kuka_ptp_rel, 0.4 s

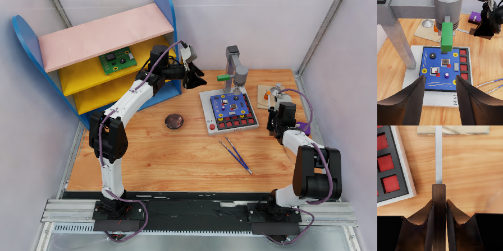R joints -6 84 40 6 0 0, 378 -343 80, 78 -8 -62, -10 -100 0, 16. L joints -23 114 105 -7 52 14, 455 -29 292, 22 -96 -19, -97 -23 0, 41. Camera -180 -12 966, 52 4 -85, 2 -100 -4

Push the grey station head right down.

R: GRIP(0.0)
L: PTP_REL {A1 0.01, A2 0.27, A3 0.70, A4 -0.91, A5 0.11, A6 0.33}
L: GRIP(41.4)
